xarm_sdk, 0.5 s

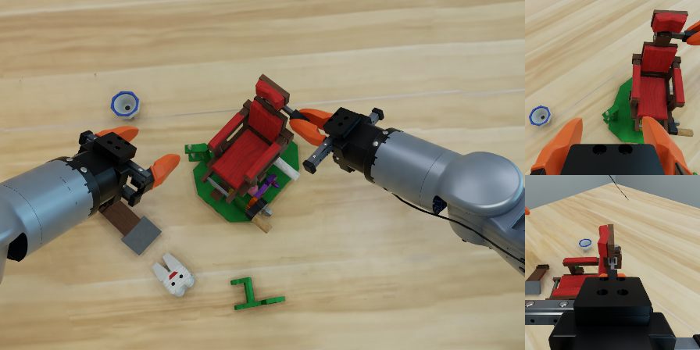R 380 -67 207, 61 62 -49, 69 -72 -4, 12. L 347 119 236, 57 -45 -69, -63 -78 -1, 55. Camera 138 1 756, 30 -2 -95, -8 -100 0
right.set_servo_cartesian([379.6, -66.6, 206.6, -175.4, -60.5, 39.8])
right.set_gripper_position(110)
left.set_servo_cartesian([346.5, 119.2, 235.8, -179.0, -46.5, -39.8])
left.set_gripper_position(520)

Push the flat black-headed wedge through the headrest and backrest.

right.set_servo_cartesian([387.1, -59.9, 205.7, -175.6, -60.4, 40.0])
right.set_gripper_position(0)
left.set_servo_cartesian([346.5, 119.2, 235.8, -179.0, -46.5, -39.7])
left.set_gripper_position(530)
